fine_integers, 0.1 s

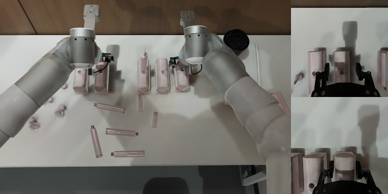R 651 -131 55, 35 1 -94, 2 -100 0, 46. L 634 146 108, 45 1 -89, 2 -100 0, 57. Camera 146 3 872, 42 -1 -91, 1 -100 2
65116,-13102,5498,-30880,-243,-5578,4576,63391,14574,10780,-30474,-239,-7331,5680

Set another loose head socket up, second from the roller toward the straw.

64821,-13000,4978,-30894,-278,-5466,0,63399,14565,10779,-30479,-245,-7335,5804
